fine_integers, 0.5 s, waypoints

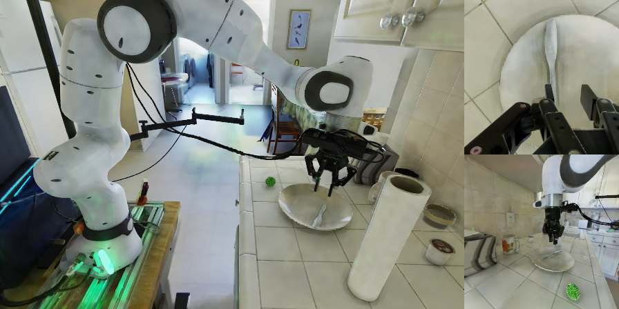R 609 31 101, -8 -11 -99, -82 58 0, 35. Camera 341 -504 490, 1 89 -46, 100 -1 1
60866,3107,10097,13856,-26808,972,3549

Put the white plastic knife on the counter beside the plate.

62285,2204,9432,14418,-26385,1029,3526
